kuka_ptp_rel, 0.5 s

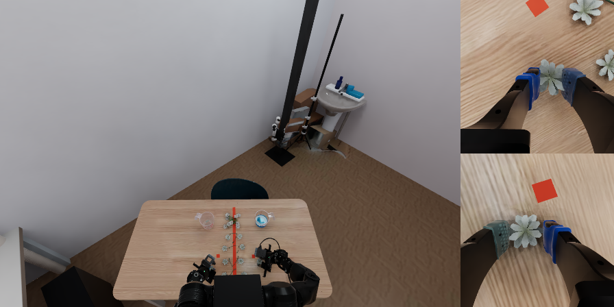R joints 31 47 -69 63 20 33 3, 239 -142 14, 16 47 -87, 94 -33 0, 33. L joints 16 -25 14 96 -14 -15 36, 197 130 41, 43 -26 -86, -52 -85 0, 22. Camera -94 13 1249, 69 0 -72, -1 -100 -2

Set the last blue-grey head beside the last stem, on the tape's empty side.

R: PTP_REL {A1 0.02, A2 -0.11, A3 -0.17, A4 -0.18, A5 0.01, A6 0.14, A7 0.10}
R: GRIP(13.1)
L: PTP_REL {A1 2.17, A2 -0.92, A3 7.98, A4 3.41, A5 6.30, A6 -3.20, A7 -1.50}
L: GRIP(11.2)
